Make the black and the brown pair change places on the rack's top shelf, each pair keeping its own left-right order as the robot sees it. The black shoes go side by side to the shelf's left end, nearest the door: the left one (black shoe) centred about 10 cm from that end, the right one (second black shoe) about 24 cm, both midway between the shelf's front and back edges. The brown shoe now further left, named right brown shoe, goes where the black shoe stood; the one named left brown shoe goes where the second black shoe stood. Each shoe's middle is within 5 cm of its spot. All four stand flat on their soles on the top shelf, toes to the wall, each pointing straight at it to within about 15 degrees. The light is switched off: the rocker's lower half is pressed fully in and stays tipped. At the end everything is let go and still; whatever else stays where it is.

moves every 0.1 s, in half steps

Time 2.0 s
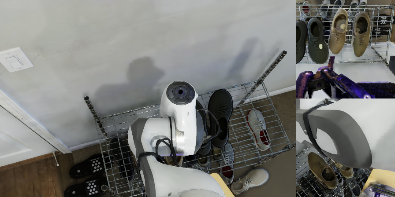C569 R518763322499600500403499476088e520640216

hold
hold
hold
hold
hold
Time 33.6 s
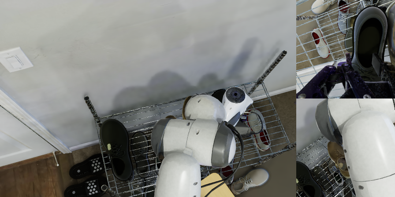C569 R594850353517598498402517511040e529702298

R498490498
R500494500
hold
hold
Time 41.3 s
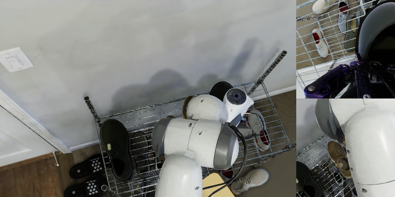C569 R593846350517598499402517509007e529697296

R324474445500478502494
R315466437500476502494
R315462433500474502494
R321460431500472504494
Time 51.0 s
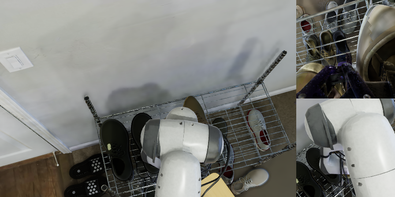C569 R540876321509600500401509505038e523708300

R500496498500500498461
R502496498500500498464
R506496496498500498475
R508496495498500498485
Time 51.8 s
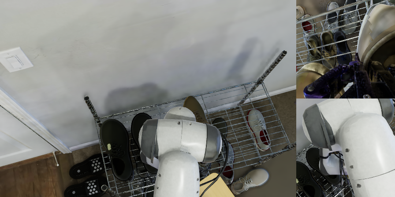C569 R540874320510600499401510505009e521706300

R497398482
R495366492
R494346498
R495346508
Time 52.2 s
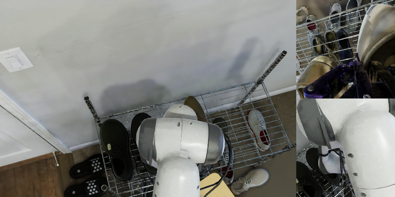C569 R541860319511599500401511504009e520693296

R495354516
R495394512
R492432507
R494466498
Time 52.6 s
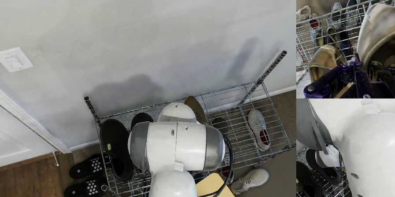C569 R540845322510599500401510504009e516680290

R496484494
R498492498
R498492502
R498490506
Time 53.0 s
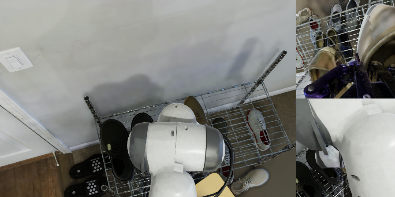C569 R540845320510599499401510505009e516679290

R499490508
R498492506
R500496504
hold
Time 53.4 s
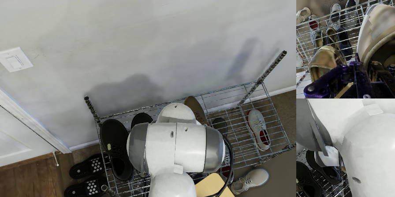C569 R540844321510600499401510506009e515678289

hold
hold
hold
hold
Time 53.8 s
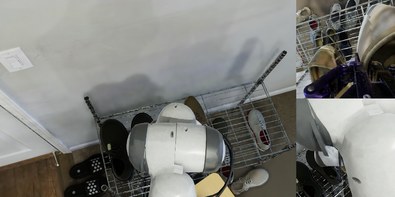C569 R540844321510600499401510505009e516678289

R531498514
R558496530500496500492
R598490555502492500492
R628488577502486502492
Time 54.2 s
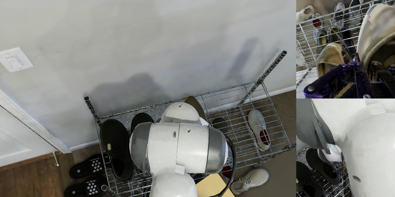C569 R548842324511599499401511503009e518678289

R647486592502482502492
R657488597502480502492
R659492597502478502492
R657500597502476502492
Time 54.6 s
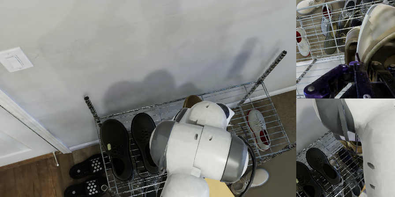C569 R570837337510600502401510494009e529678287

R656508599500476500492
R658514603500478500492
R660532609500480500492
R663548614500482498492
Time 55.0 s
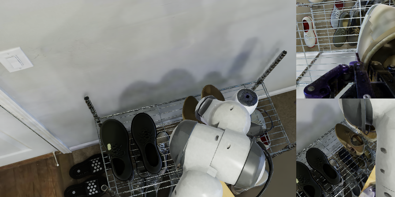C569 R593833350509600503402509484008e540684287

R629598595500486498492
R594644573500490500492
R552674546
R524684530
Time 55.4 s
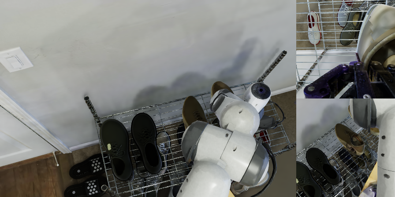C569 R606846358508600502403509479008e548701290

R512668521
R509648519
R511622517506500498492
R513604515506502498492
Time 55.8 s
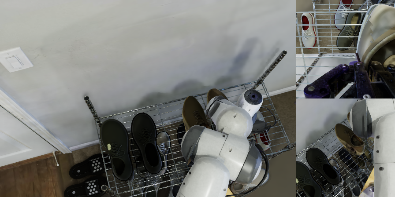C569 R605864357508600501403508477008e550717292

R513586511508504497492
R509574507508504497492
R509556507508504497492
R507544508506504498492
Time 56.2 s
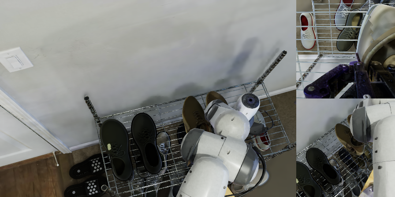C569 R605871357509600501403509477008e550724292

R507534510506504500492
R507528510506504500492
R507528508506504500492
R506528504504504500492
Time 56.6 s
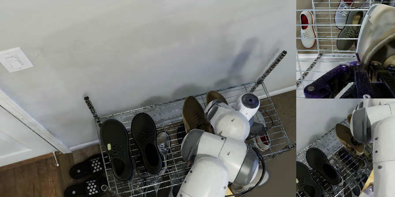C569 R605872358508600502403509477008e550725292

R506528502504504500492
R506522502
R502512504
R500502504
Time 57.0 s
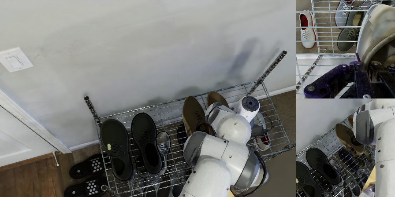C569 R606875358508600503403509478008e552729291

R498498504
R498498502
hold
hold
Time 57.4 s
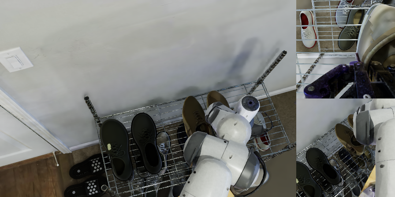C569 R606875359509600504403509479008e552729291

hold
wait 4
R498498498498500498527
R498498498498500498527
R498498496498500498525
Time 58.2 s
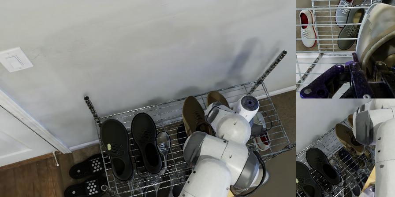C569 R606875359509600504403509479025e552729291

R502498496498500498515
R504498494498500500505
R503498492
R493472484
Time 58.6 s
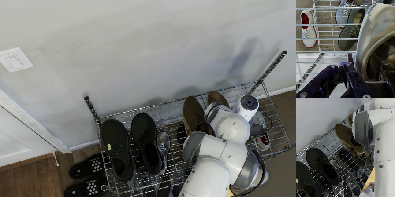C569 R606875359509599504403510478035e551728291

R482446475
R476398476
R472356476
R450326478
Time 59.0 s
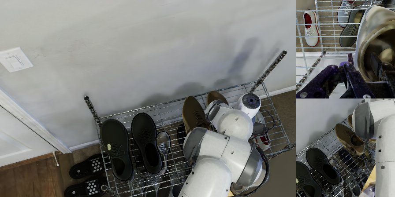C569 R606864359510599504403511479035e550717292

R430310473
R388324470
R355342464
R331362462
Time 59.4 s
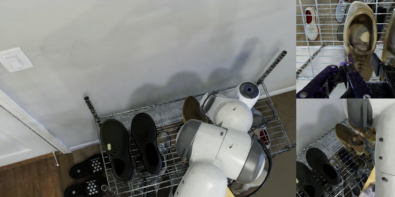C569 R594840360510599505403511479035e542693290

R325374463
R327378464498500502466
R333380466498500500466
R339378468498500500470
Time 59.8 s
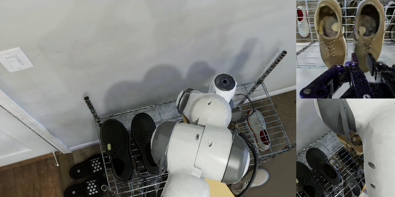C569 R568824359510599504403510479016e527676286

R341378469498500500480
R342378471500500504490
R344378471503500508500
R345378471507498510500
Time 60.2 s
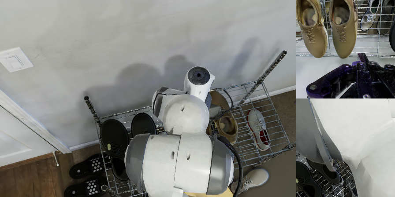C569 R544808360508599507403510480001e514662276

R349378469507498510500
R349378469509496511500
R347380469509496513500
R347380469511496513500
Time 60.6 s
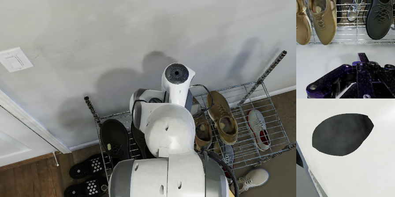C569 R521791359503599513402506479001e509652263

R345380469513496515500
R345380469515496515500
R345380469515496515500
R345382469515496515500
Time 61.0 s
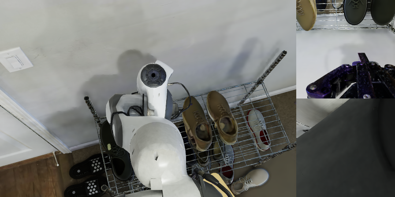C569 R497774358496597522402501479001e507645249

R347382471515496515500
R349384471515494515500
R351384471515494515500
R353386471515496515500
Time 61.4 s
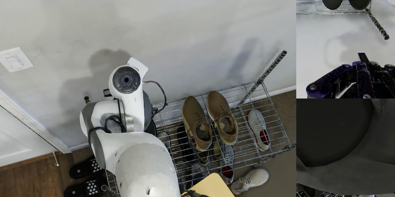C569 R474758356488594531403495477001e507642237

R354386473515496515500
R354388475517496515500
R352386479517496513500
R352384485517496513500
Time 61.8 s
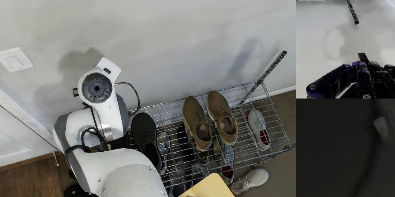C569 R451742353480590539404489476001e507640229

R349382491517496511500
R349384493517496511500
R347386493515496509500
R347388495513496509500
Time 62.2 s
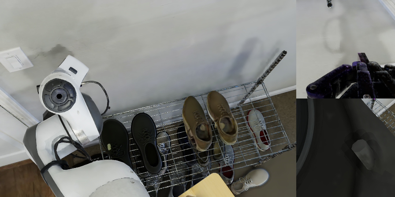C569 R431727351474585546405485474001e506640225

R347390497511496507500
R356402504508498505500
R363416514506498502500
R403450519
